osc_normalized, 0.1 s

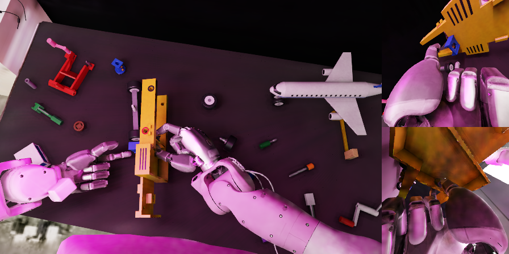R 380 120 111, -6 96 -28, -100 -5 6, 2, tips -40 -91 192, -40 -99 191, -26 -78 97, -6 -81 91, 13 -87 80. L 345 197 100, 42 -89 17, -10 -23 -97, 66, tips -57 62 196, -60 141 196, -28 80 95, -9 83 91, 11 89 80. Camera 220 2 802, 30 5 -95, 16 -99 0

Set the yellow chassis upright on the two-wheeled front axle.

[0.000, 0.000, 0.000, 0.000, 0.000, 0.000, 1.00, 0.000, 0.000, 0.000, 0.000, 0.000, 0.000, 0.000, 0.000, 0.000, 0.000, 0.000, 0.000, 0.000, 0.000, 0.000, 0.009, -0.034, -0.001, 0.000, 0.003, -0.003, -0.37, 0.000, 0.000, 0.000, 0.000, 0.000, 0.000, 0.000, 0.000, 0.000, 0.000, 0.000, 0.000, 0.000, 0.000, 0.000]
